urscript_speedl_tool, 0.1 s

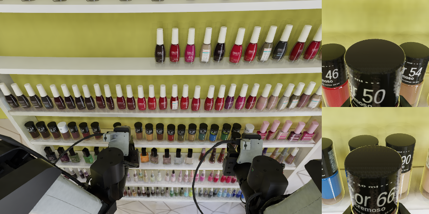R 222 463 365, 3 17 98, 100 0 -3, 28. L -118 455 391, 3 15 99, 100 -1 -3, 28. Camera 505, -1 63 77, 100 1 0

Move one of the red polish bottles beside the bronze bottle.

speedl(in_tool([0.000, 0.000, 0.000, 0.00, 0.00, 0.00]), a=5) # right
rq_move(210) # right
speedl(in_tool([0.005, 0.006, 0.025, 0.00, 0.00, 0.00]), a=5) # left
rq_move(210) # left
